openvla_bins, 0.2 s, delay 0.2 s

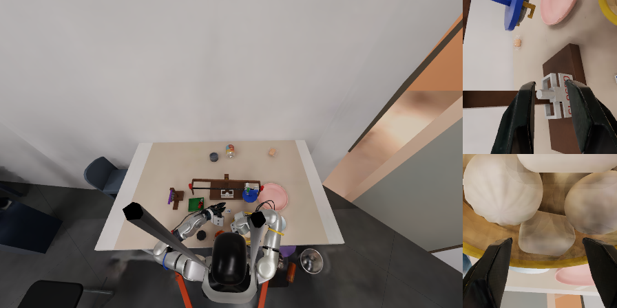R 112 393 979, 39 46 80, -33 -74 59, 59. L -37 288 950, 73 -22 64, -8 91 40, 25. Camera 1077, 0 -63 -78

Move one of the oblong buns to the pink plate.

130 131 132 128 128 128 184 128 128 128 128 128 128 79
